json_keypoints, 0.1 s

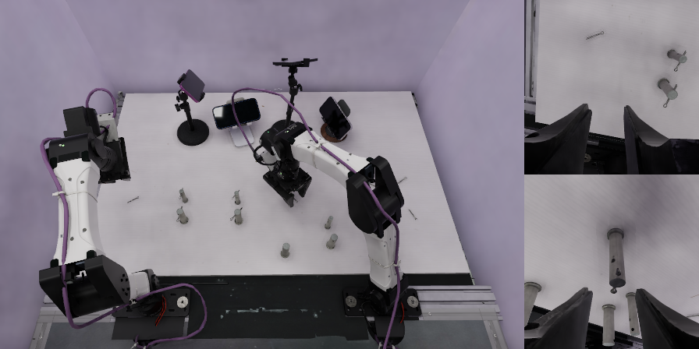R 283 -84 71, 1 -2 -100, 67 -74 2, 40. L 266 372 222, 49 10 -87, 21 -98 0, 30. Camera -183 13 960, 52 0 -85, 0 -100 0
{"right": {"points": [282.0, -81.4, 191.0, 262.5, -61.1, 70.6, 302.8, -105.9, 71.6]}, "left": {"points": [207.8, 359.1, 326.1, 271.3, 347.0, 221.9, 260.9, 396.1, 222.0]}}

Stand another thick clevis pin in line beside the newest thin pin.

{"right": {"points": [261.6, -76.8, 215.0, 240.0, -57.9, 94.5, 284.9, -99.8, 95.5]}, "left": {"points": [207.6, 359.1, 326.1, 271.3, 346.9, 222.0, 260.9, 396.2, 222.1]}}
